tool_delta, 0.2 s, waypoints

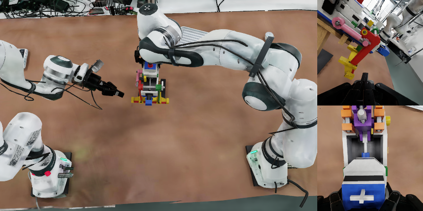R -34 977 677, 0 100 0, 100 0 -4, 77. L -172 1005 536, 90 33 -29, 1 -67 -75, 0. Camera 1221, 0 90 43, 100 0 0

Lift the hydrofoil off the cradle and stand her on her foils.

R500501472501501500460 L500500500500500500501
